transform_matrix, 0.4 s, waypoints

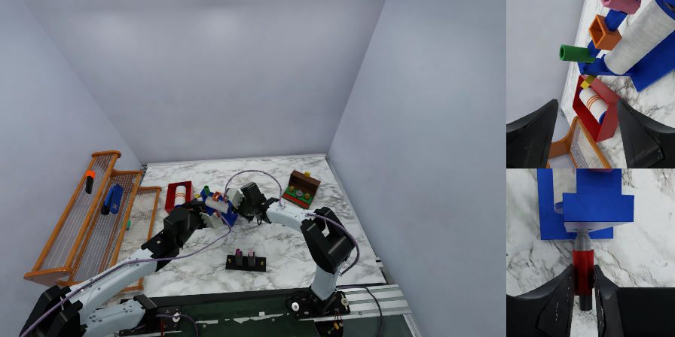R 358 -38 72, 44 55 -71, 87 -46 18, 20. L 342 130 183, 87 -36 -34, -45 -28 -85, 63. Camera -111 -68 879, 67 -4 -74, -8 -100 -2
right matrix: 0.232 0.868 0.439 0.358 0.691 -0.465 0.554 -0.038 0.685 0.175 -0.708 0.072; gripper: 0.020
left matrix: -0.217 -0.446 0.868 0.342 -0.889 -0.277 -0.364 0.130 0.403 -0.851 -0.336 0.183; gripper: 0.063

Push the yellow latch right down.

right matrix: 0.311 0.881 0.358 0.360 0.651 -0.471 0.595 -0.032 0.693 0.048 -0.720 0.073; gripper: 0.000
left matrix: 0.077 -0.611 0.788 0.345 -0.773 -0.535 -0.340 0.154 0.629 -0.583 -0.514 0.188; gripper: 0.064
